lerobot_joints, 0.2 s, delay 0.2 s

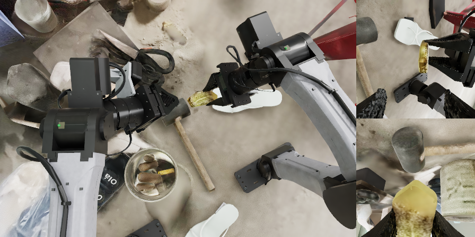R joints -5 77 64 -69 -38 96, 249 -148 178, 17 60 -78, -98 19 -6, 33. L joints -28 95 93 -67 42 -30, 265 -37 252, -8 -71 -70, -9 -69 72, 56. Camera 147 -1 782, 15 -9 -99, -49 -87 0
{"right_j1.pos": -5.4, "right_j2.pos": 77.1, "right_j3.pos": 63.8, "right_j4.pos": -69.2, "right_j5.pos": -37.8, "right_j6.pos": 96.3, "right_grip.pos": 35, "left_j1.pos": -28.0, "left_j2.pos": 94.6, "left_j3.pos": 92.9, "left_j4.pos": -67.0, "left_j5.pos": 41.8, "left_j6.pos": -29.5, "left_grip.pos": 60}

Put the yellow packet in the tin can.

{"right_j1.pos": -5.5, "right_j2.pos": 75.4, "right_j3.pos": 64.1, "right_j4.pos": -68.6, "right_j5.pos": -40.4, "right_j6.pos": 98.2, "right_grip.pos": 0, "left_j1.pos": -32.8, "left_j2.pos": 96.0, "left_j3.pos": 87.4, "left_j4.pos": -55.9, "left_j5.pos": 42.5, "left_j6.pos": -36.5, "left_grip.pos": 60}
